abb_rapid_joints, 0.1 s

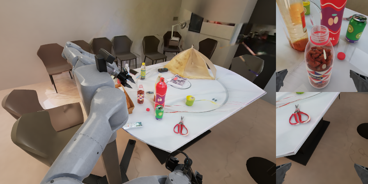R joints 5 49 -33 -119 51 7 34, 248 -399 169, 74 32 -60, 37 -93 -3, 82. L joints 38 10 -4 -104 -65 -6 -35, 368 327 175, 56 -60 -57, -73 -69 0, 83. Camera -108 -557 795, 42 71 -57, 86 -51 0
T_ROB_R: MoveAbsJ [5.3,48.9,-33.5,-119.2,51.3,7.2,34.2], vmax, fine, tool0;
T_ROB_R: g_MoveTo 81.9;
T_ROB_L: MoveAbsJ [37.6,10.2,-3.9,-103.7,-65.3,-6.3,-34.6], vmax, fine, tool0;
T_ROB_L: g_MoveTo 82.6;

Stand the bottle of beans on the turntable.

T_ROB_L: MoveAbsJ [40.4,2.7,-5.8,-101.1,-64.2,-4.6,-29.6], vmax, fine, tool0;
